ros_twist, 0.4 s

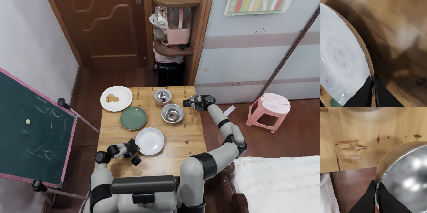R 556 -317 94, 17 1 -99, 99 1 17, 4. L 330 78 27, 28 -51 -82, -42 70 -58, 3. Camera -124 -42 1148, 56 -2 -83, -5 -100 -1

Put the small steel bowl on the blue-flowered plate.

right_twist: {linear: {x: 0.003, y: 0.000, z: 0.063}, angular: {x: 0.00, y: 0.00, z: 0.00}}
right_gripper: {position: 0.000}
left_twist: {linear: {x: 0.002, y: 0.002, z: 0.003}, angular: {x: 0.00, y: 0.00, z: 0.00}}
left_gripper: {position: 0.000}
